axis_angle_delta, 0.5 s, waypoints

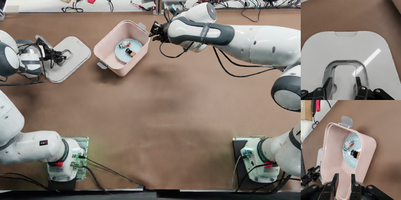R 571 40 254, 24 65 -72, -25 -68 -69, 24. L 604 635 39, 46 -42 -79, -68 -74 0, 44. Camera -46 37 1051, 32 2 -95, 0 -100 -2

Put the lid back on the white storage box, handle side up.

right position: 0.0 0.0 0.0; gripper: 2.4
left position: 0.1 0.1 -1.3; rotation: 0.60 0.67 -0.43 0.3; gripper: 4.4
